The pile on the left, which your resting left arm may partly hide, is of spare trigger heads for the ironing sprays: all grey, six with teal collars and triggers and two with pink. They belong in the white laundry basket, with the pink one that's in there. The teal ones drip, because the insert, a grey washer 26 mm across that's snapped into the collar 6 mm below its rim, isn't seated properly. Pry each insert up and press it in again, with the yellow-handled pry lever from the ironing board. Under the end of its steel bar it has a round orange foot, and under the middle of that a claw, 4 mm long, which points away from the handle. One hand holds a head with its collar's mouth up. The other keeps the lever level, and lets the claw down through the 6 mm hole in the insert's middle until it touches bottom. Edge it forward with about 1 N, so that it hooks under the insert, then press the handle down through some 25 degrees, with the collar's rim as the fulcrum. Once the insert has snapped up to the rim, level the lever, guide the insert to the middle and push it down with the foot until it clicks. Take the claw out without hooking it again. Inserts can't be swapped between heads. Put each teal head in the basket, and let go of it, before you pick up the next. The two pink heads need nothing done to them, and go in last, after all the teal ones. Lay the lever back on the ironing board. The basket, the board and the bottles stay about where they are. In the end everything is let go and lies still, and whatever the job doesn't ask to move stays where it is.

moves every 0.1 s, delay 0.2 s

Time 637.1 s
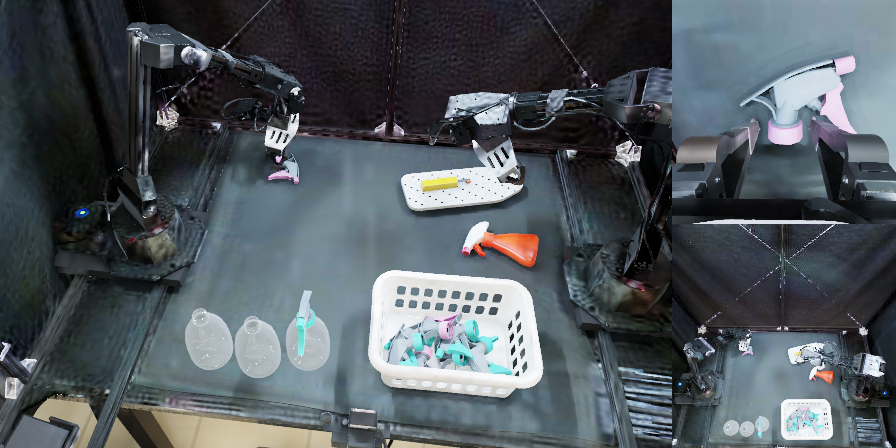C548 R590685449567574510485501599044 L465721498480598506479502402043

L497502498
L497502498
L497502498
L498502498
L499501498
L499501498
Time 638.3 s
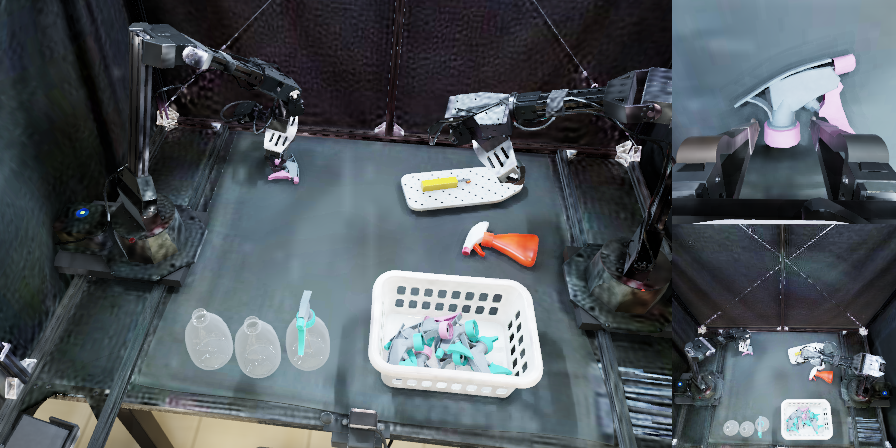C548 R590685449567574510485501599044 L464722498479598506479501402030

L500499501500500500474
L500500500500500500474
L500500501500500500474
L500497501
L500494500
L501480501
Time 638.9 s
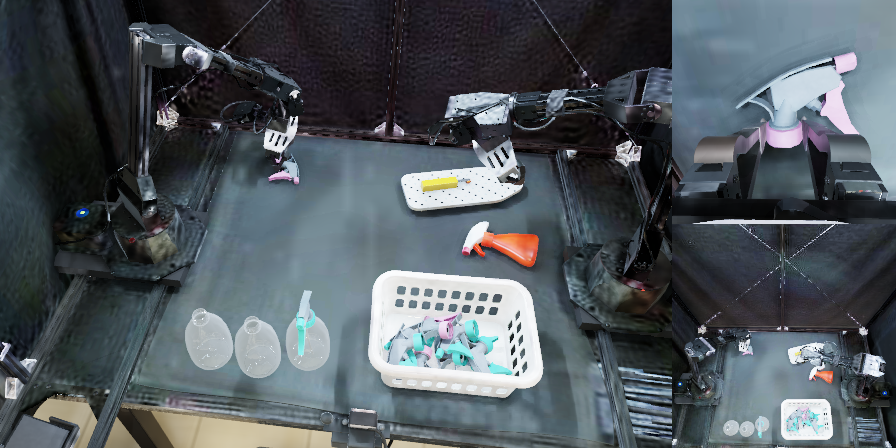C548 R590685449567574510485501599044 L464722498479598505479501402026

L502465501
L506441498501504499490
L509425493500508498490
L519436473497523498490
L529455454494536499490
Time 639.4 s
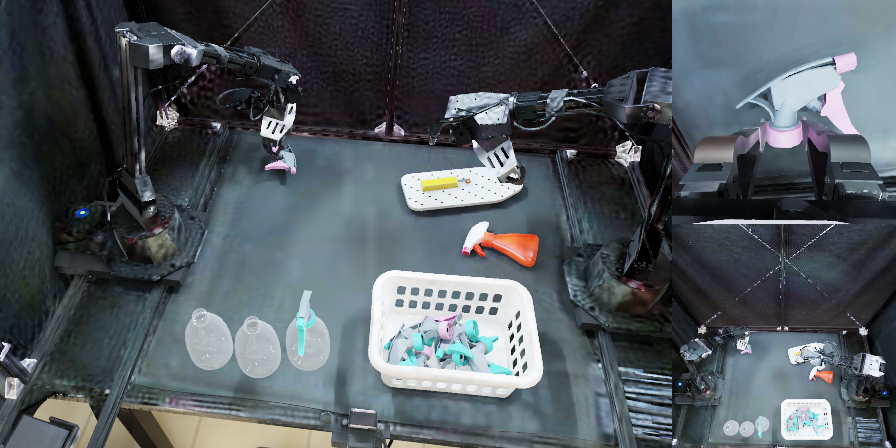C548 R590685449567574510485501599044 L463710497477597504478499403026

L537474441493545499490
L537482438493547499490
L536485438494548499490
L534487438494548499490
L534487437493548499490
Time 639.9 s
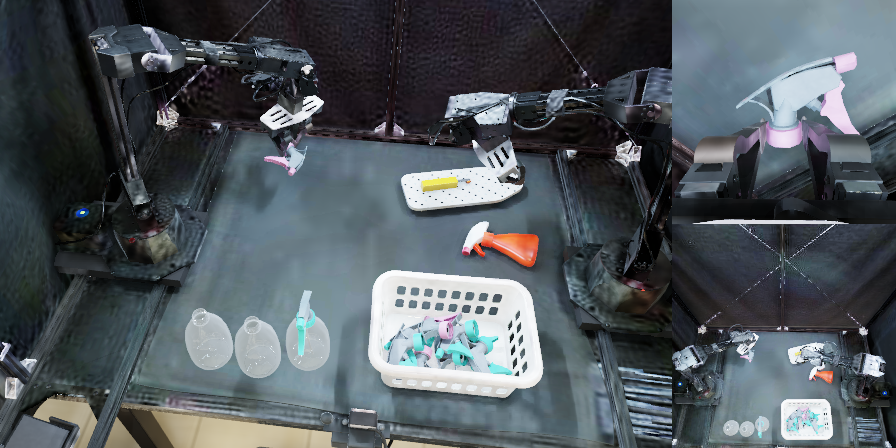C548 R590685449567574510485501599044 L475695474480598507423489437026

L535486438494547498490
L536486438494547498490
L536487436494547498490
L536489435494547498490
L536489434494547498490
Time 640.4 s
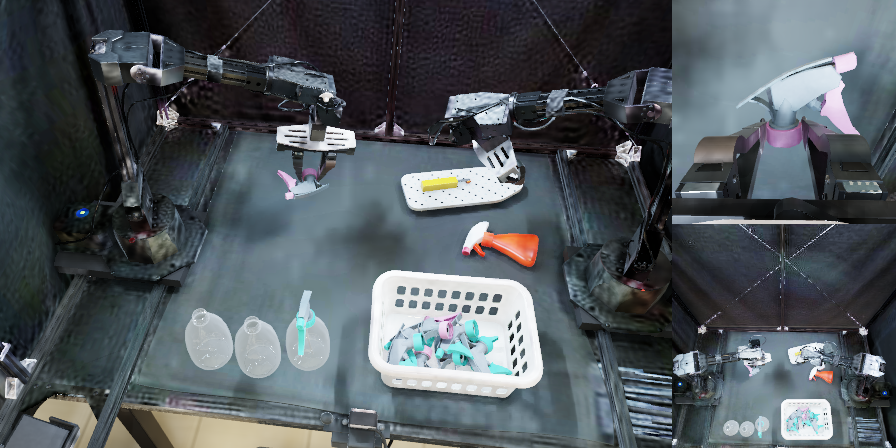C548 R590685449567574510485501599044 L487691450485598509401485498026

L537488433494546497490
L537488432494545497490
L537488431495545496490
L537488429495544495490
L537487428495544494490
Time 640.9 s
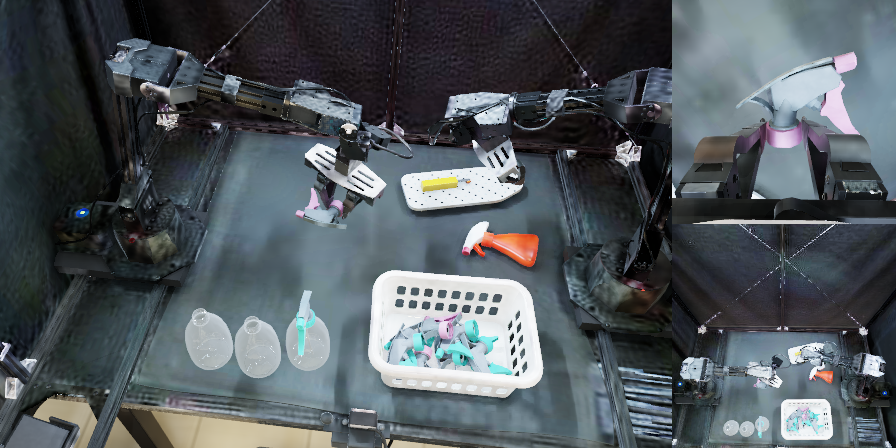C548 R590685449567574510485501599044 L502686420494599508429490570026

L537487428494543493490
L537486427494543492490
L538485426494542490490
L536487426495541489490
L537489425495541487490
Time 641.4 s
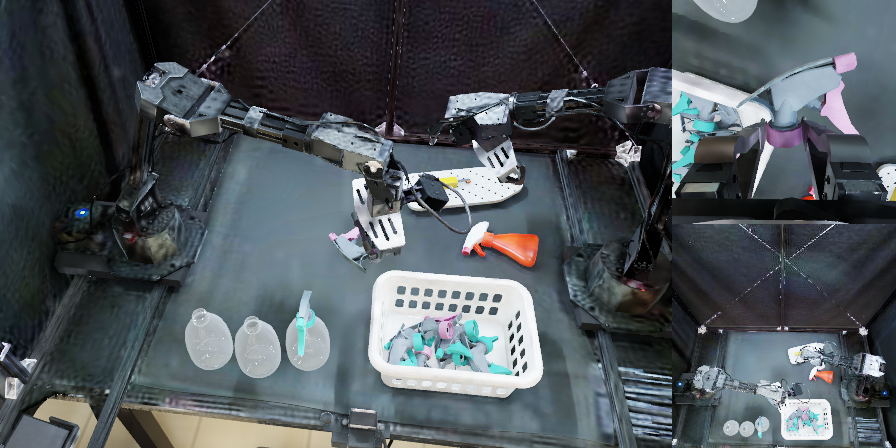C548 R590685449567574510485501599044 L518683392504600501488499599026

L533512434496536489490
L530534443496532490490
L522550463497521492490
L516556478498512494490
L509544488498506496490
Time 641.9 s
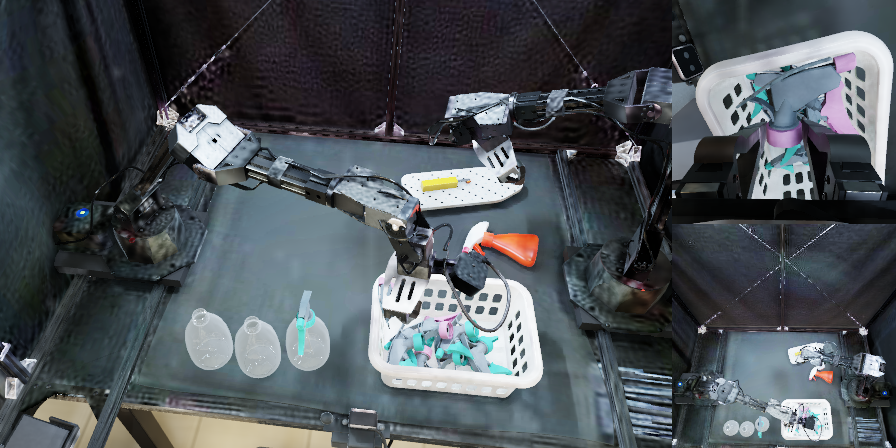C548 R590685449567574510485501599044 L531694368515599493539501592026

L505531490498505497490
L503514492498503497490
L502505492499502498490
L501500493
L500501495
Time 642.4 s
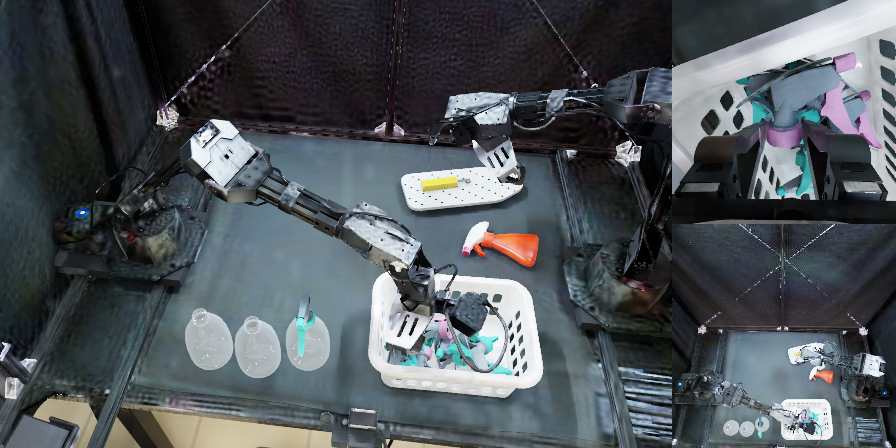C548 R590685449567574510485501599044 L534708366518598491543501590026

L500501495
L500501494
L500501494
L500501494
L500501494
L500501494
L500501494499502499518
L500501494499502499518
L500501494499501499516
L501501498
L502501499
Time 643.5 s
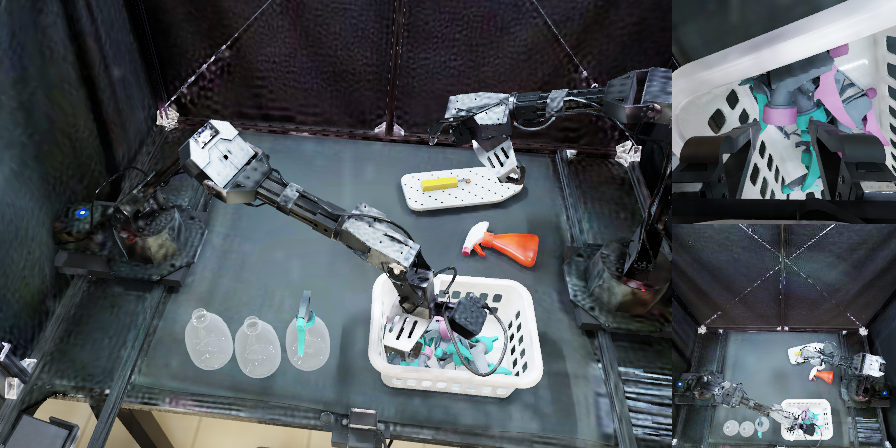C548 R590685449567574510485501599044 L533708364518598490545501590042

hold
L502501499
L501495500
L500489500
L498471501
L498453501
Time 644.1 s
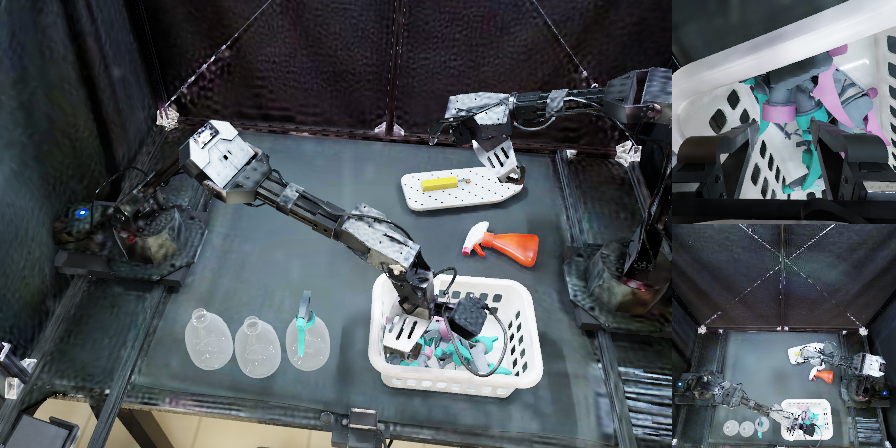C548 R590685449567574510485501599044 L533708364517598490545501590043

L493432504498500497500
L487416507497500495500
L480421510497500495500
L475433512497500495500
L478453510497500496500
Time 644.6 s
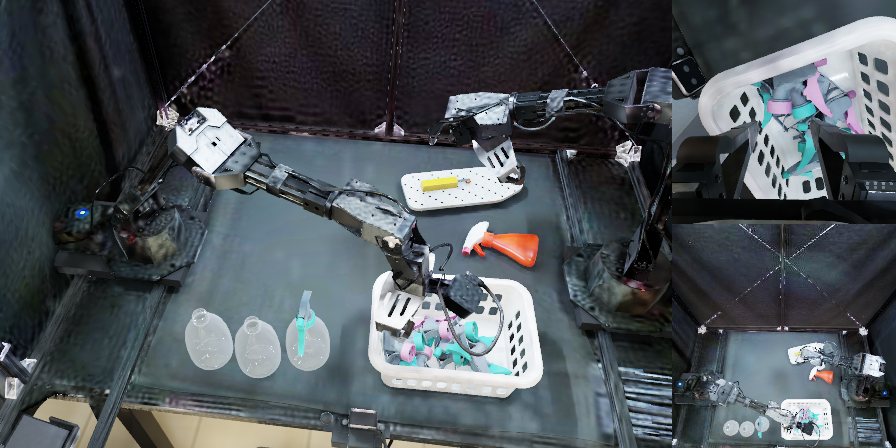C548 R590685449567574510485501599044 L527692368514599492545501590043

L484466507497500496500
L492477503498501496500
L498483500498500496500
L501486499498500497500
L501487498498500497500
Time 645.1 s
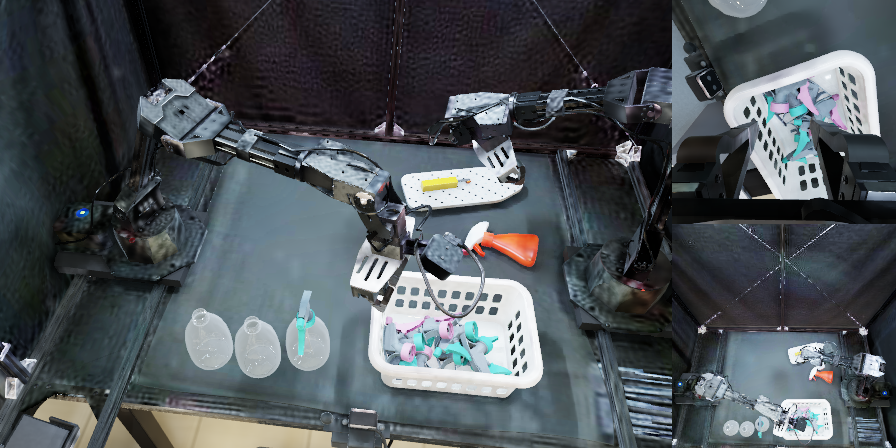C548 R590685449567574510485501599044 L520679372516598491544501590043

L501486498498500497500
L502486498498500497500
L501489497498501497500
L502491498498500497500
L502494499
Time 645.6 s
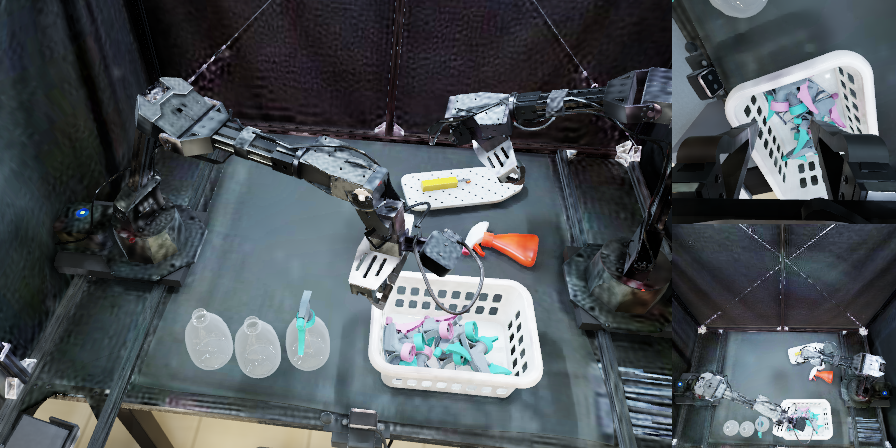C548 R590685449567574510485501599044 L520678372517598491544501590043

hold
hold
hold
hold
hold
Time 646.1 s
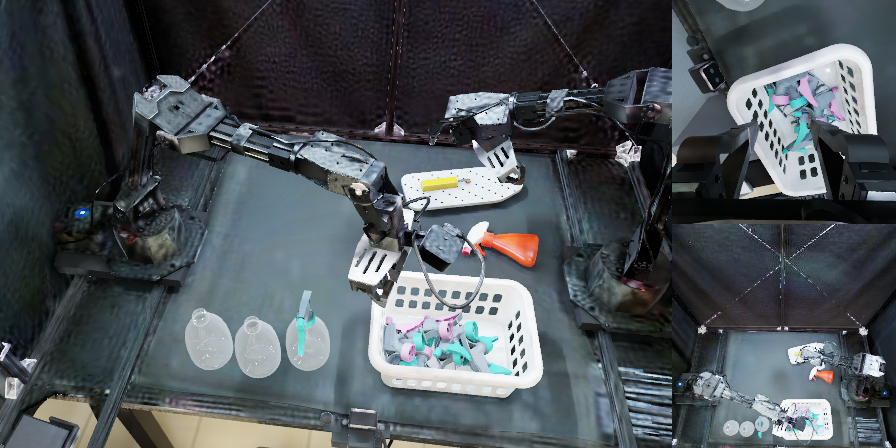C548 R590685449567574510485501599044 L520676371519598489544501590043

hold
hold
hold
hold
hold
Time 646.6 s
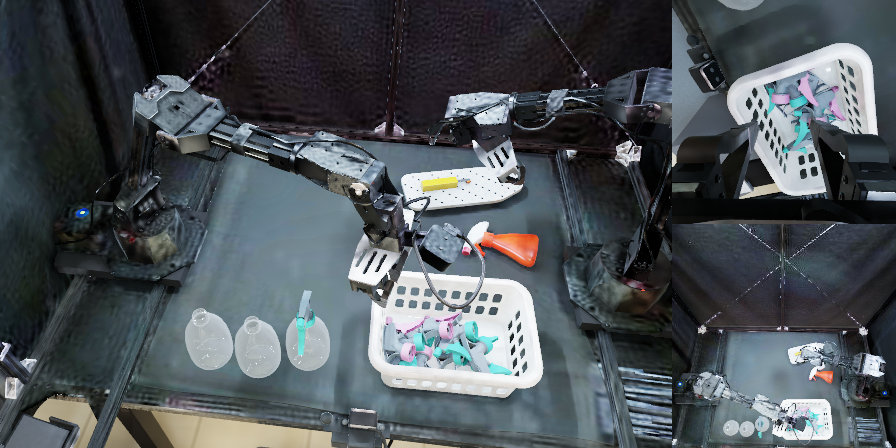C548 R590685449567574510485501599044 L520676371519598489544501590043

hold
hold
hold
hold
hold
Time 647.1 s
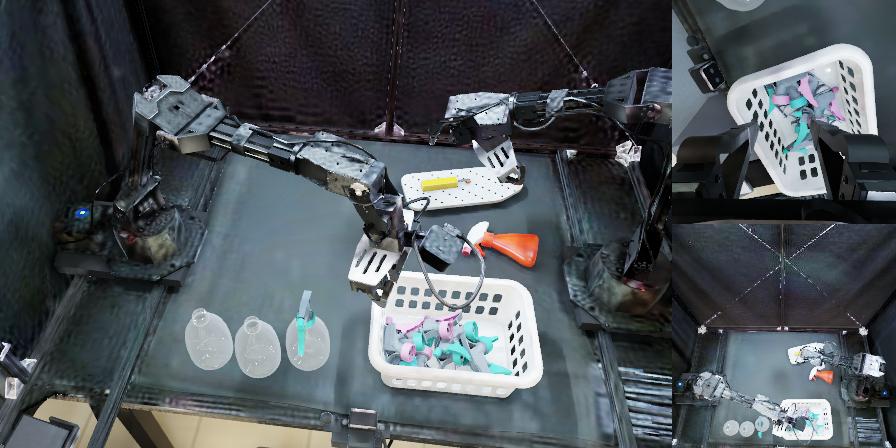C548 R590685449567574510485501599044 L520676371519598489544501590043

done
